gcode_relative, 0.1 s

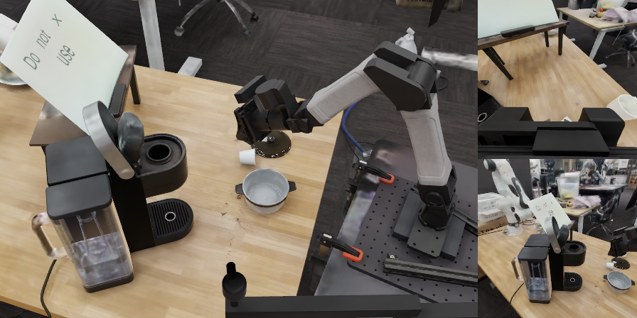R 511 -20 147, 83 -14 -53, -17 -99 0, 28. Camera 79 785 1050, 33 -59 -74, -87 -48 0

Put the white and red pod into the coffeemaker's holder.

G91 G1 X0.4 Y-1.1 Z0.6 A-0.1 B0.1 C0.3 S31.1
